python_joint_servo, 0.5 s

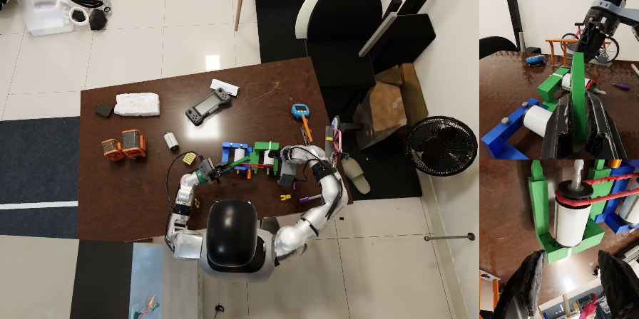R joints -86 -64 78 20 -34 -51 29, 335 -140 106, 28 34 -90, 9 92 37, 50. L joints -18 27 -5 -2 -23 3 -56, 288 30 129, 39 -92 2, -92 -39 -9, 12. Camera 1 -12 1078, 31 2 -95, 1 -100 -1
right.servo_j([-1.502, -1.116, 1.366, 0.352, -0.596, -0.886, 0.499])
right.gripper.move(0.050)
left.servo_j([-0.311, 0.464, -0.081, -0.039, -0.402, 0.047, -0.985])
left.gripper.move(0.012)

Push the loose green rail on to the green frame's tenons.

left.servo_j([-0.510, 0.641, -0.201, -0.130, -0.408, 0.380, -1.108])
left.gripper.move(0.000)
